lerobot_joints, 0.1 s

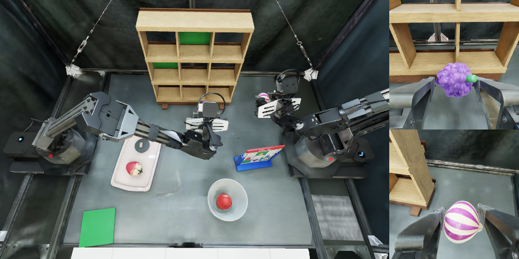R joints 4 -22 69 -79 63 133, 181 -274 145, 87 23 -44, 26 -97 0, 41. L joints -5 51 -21 72 85 -120, 162 -56 84, 95 -2 -31, -2 -100 0, 53. Camera -259 -7 723, 46 -1 -89, 1 -100 2
{"right_j1.pos": 4.4, "right_j2.pos": -22.3, "right_j3.pos": 69.2, "right_j4.pos": -79.3, "right_j5.pos": 63.4, "right_j6.pos": 133.4, "right_grip.pos": 68, "left_j1.pos": -4.7, "left_j2.pos": 50.9, "left_j3.pos": -20.9, "left_j4.pos": 72.0, "left_j5.pos": 84.6, "left_j6.pos": -120.3, "left_grip.pos": 87}

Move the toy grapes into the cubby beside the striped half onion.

{"right_j1.pos": 4.4, "right_j2.pos": -22.3, "right_j3.pos": 69.2, "right_j4.pos": -79.3, "right_j5.pos": 63.4, "right_j6.pos": 133.4, "right_grip.pos": 63, "left_j1.pos": -5.8, "left_j2.pos": 45.6, "left_j3.pos": -11.7, "left_j4.pos": 71.6, "left_j5.pos": 84.8, "left_j6.pos": -124.5, "left_grip.pos": 77}
